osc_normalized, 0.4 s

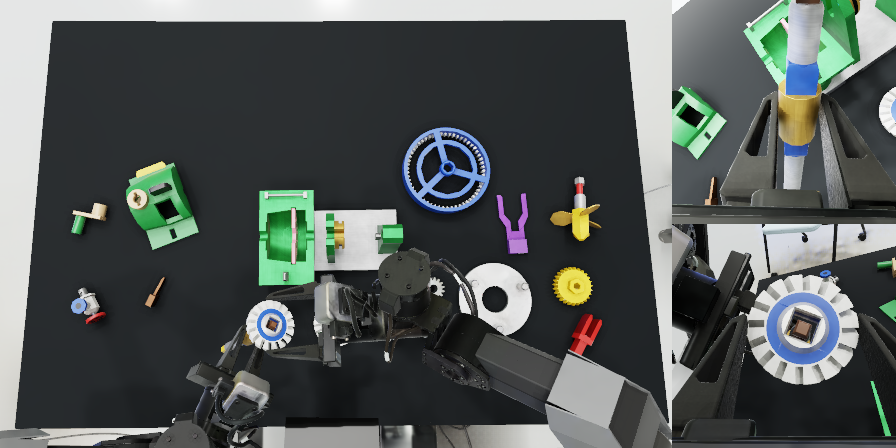R 275 83 275, -8 99 -12, 96 4 -29, 63. L 253 124 214, 84 -28 -46, -46 -81 -36, 22. Camera 325 3 853, 14 0 -99, 0 -100 0

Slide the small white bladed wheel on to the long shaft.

[-0.022, 0.036, -0.054, 0.000, 0.000, 0.000, 0.53, 0.000, 0.000, 0.000, 0.000, 0.000, 0.000, 1.00]
